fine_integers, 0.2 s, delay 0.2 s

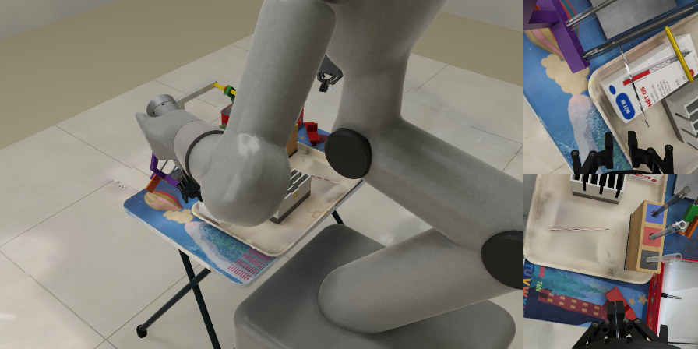R 271 -233 193, -1 46 -89, 95 27 13, 1. L 282 201 102, 11 -34 -93, -34 -90 28, 16. Camera -432 811 860, 53 -60 -61, -75 -66 0
27099,-23332,19310,-16522,-22592,-5361,127,28157,20065,10219,27698,-4646,2398,1623

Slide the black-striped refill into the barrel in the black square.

30813,-24330,21001,-19051,-19227,-5285,0,24229,15940,8308,28206,-355,1747,1560
